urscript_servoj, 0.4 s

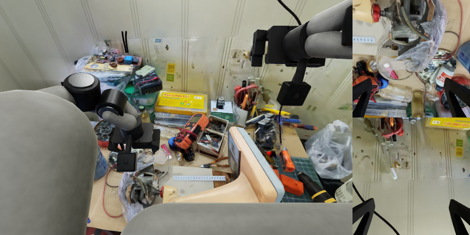R joints 43 107 108 -140 -6 -33 -70, 448 -156 491, 79 -1 -62, 2 100 1, 89. L joints -26 78 -34 -137 -36 -45 -76, 358 180 237, 2 1 -100, -2 100 1, 89. Torso joints 560. Base. Camera 64 62 681, 70 1 -72, 0 -100 -1
servoj([0.7464, 1.8738, 1.8902, -2.4482, -0.1023, -0.5784, -1.2145]) # right
rq_move(3) # right
servoj([-0.4565, 1.3611, -0.5913, -2.3888, -0.6272, -0.7890, -1.3331]) # left
rq_move(2) # left
set_torso([0.560])
set_base([0.000, 0.000, 0.0000])

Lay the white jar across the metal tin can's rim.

set_base([0.018, 0.008, -0.0140])
